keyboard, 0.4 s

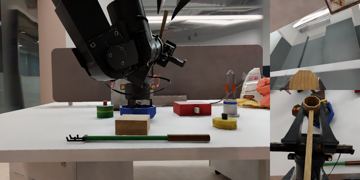R 71 -156 360, -29 71 64, 85 50 -16, 29. L 64 -107 469, 32 -27 91, -85 -50 16, 30. Camera 118, 0 3 100, 100 2 0

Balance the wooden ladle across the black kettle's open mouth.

R> x1 L> x11
